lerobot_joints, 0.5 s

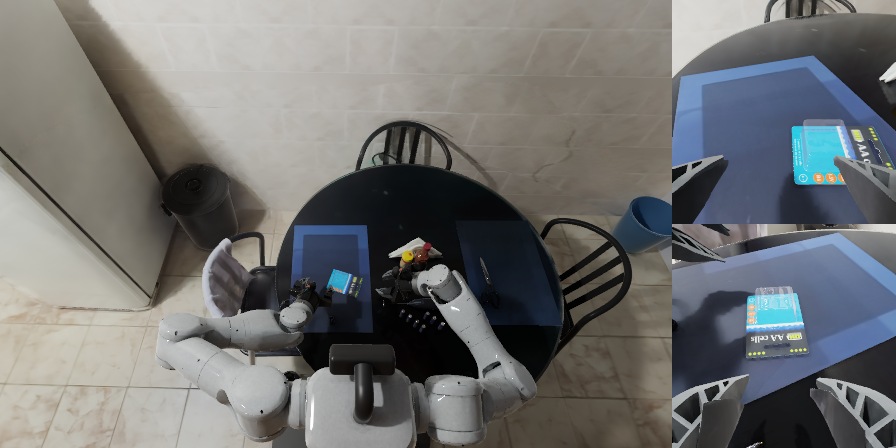R joints -70 -44 61 -99 18 32 49, 447 -108 95, 31 67 -67, 91 -41 1, 49. L joints 20 -32 25 -120 -81 -9 46, 448 116 88, 81 -27 -52, -31 -95 0, 74. Camera -139 45 1331, 56 1 -83, 2 -100 0
{"right_j1.pos": -70.2, "right_j2.pos": -44.4, "right_j3.pos": 61.5, "right_j4.pos": -98.8, "right_j5.pos": 18.3, "right_j6.pos": 32.3, "right_j7.pos": 49.3, "right_grip.pos": 62, "left_j1.pos": 19.6, "left_j2.pos": -31.5, "left_j3.pos": 25.3, "left_j4.pos": -119.6, "left_j5.pos": -80.6, "left_j6.pos": -8.8, "left_j7.pos": 46.3, "left_grip.pos": 95}

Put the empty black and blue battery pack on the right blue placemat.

{"right_j1.pos": -59.5, "right_j2.pos": -55.7, "right_j3.pos": 51.9, "right_j4.pos": -89.3, "right_j5.pos": 12.0, "right_j6.pos": 34.1, "right_j7.pos": 50.4, "right_grip.pos": 85, "left_j1.pos": 12.9, "left_j2.pos": -14.0, "left_j3.pos": 25.8, "left_j4.pos": -127.6, "left_j5.pos": -82.8, "left_j6.pos": 1.2, "left_j7.pos": 35.8, "left_grip.pos": 95}
